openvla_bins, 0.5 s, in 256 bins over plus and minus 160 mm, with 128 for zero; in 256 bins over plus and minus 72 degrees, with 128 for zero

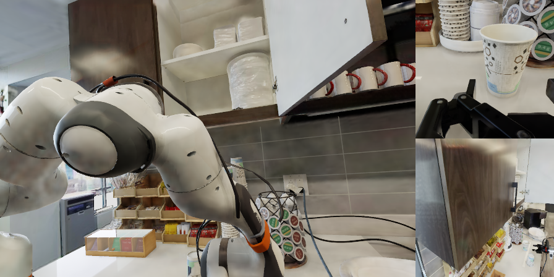R 135 446 696, 31 28 91, 95 -10 -29, 87. Camera 471, -9 -99 8

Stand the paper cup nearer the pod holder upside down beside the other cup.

143 142 171 128 128 128 254
